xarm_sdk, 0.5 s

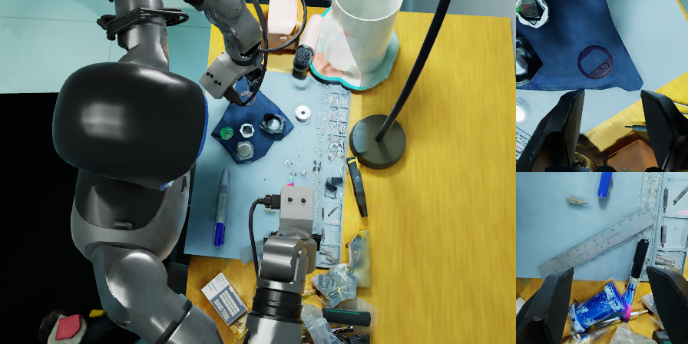R 211 -37 84, -1 27 -96, 100 0 -1, 54. L 113 265 57, -2 1 -100, -72 69 2, 42. Camera 165 -155 915, -2 27 -96, 100 6 0
right.set_servo_cartesian([210.7, -36.7, 83.9, -179.2, -16.0, 89.9])
right.set_gripper_position(559)
left.set_servo_cartesian([113.2, 264.9, 57.5, 179.0, -0.2, -133.6])
left.set_gripper_position(438)

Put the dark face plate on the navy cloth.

right.set_servo_cartesian([210.5, -36.6, 83.7, -179.1, -16.0, 89.9])
right.set_gripper_position(556)
left.set_servo_cartesian([106.0, 278.6, 101.5, 179.1, -0.4, -134.5])
left.set_gripper_position(436)
